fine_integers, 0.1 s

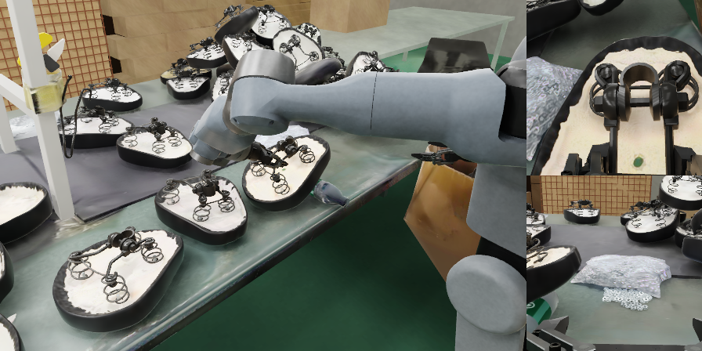R 367 -217 176, 96 13 -24, 14 -99 2, 103. L 626 80 126, 14 -85 -51, -98 -6 -17, 49. Camera -161 756 661, 69 -53 -49, -61 -79 1
36653,-21728,17570,-24100,-1905,-18882,10320,62554,7984,12637,16193,-16824,10911,4939

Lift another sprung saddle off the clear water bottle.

36670,-21757,17567,-24103,-1907,-18889,10320,62573,7857,13591,16118,-16831,10938,732
